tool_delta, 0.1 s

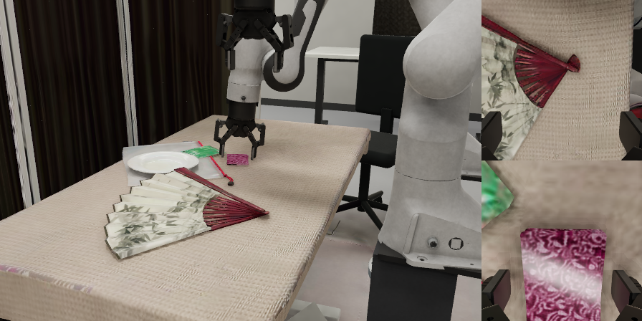R -7 405 1309, -9 100 0, 100 9 0, 74. L 25 118 942, 0 100 0, 93 0 -38, 85. Camera 422, 0 31 95, 100 0 0

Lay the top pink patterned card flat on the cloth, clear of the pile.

R500500500499501500498
